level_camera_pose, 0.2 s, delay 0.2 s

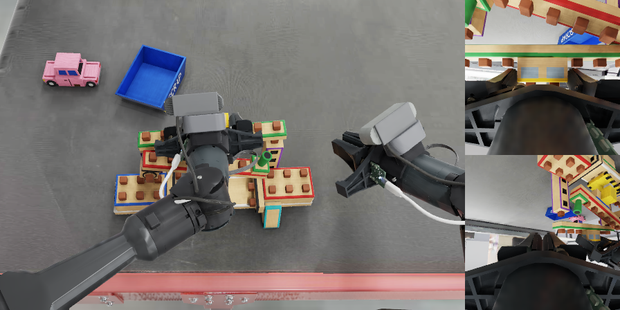R 198 597 336, -51 56 66, -79 -1 -61, 0. L -17 624 386, -1 55 83, -99 9 -7, 63. Camera 840, 3 88 47, 100 -3 0
R550649334449556566421499439000 L496656347499555583401509493063

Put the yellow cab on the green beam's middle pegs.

R550649334449555566421499439000 L496660346493554584401503490022
